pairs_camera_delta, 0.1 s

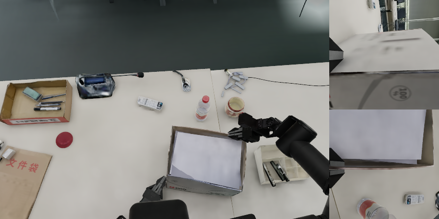R 295 111 1155, -60 23 76, 17 -90 40, 6. L -6 330 1240, 54 -73 42, 84 50 -21, 0. Camera 1325, -2 -39 -92

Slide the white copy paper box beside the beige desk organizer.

R: position x=+8 y=-9 z=+4 rotation rx=+0.6 ry=+0.4 rz=-0.1 grip=-3 | L: position x=+21 y=+11 z=-7 rotation rx=-0.3 ry=+1.1 rz=+1.2
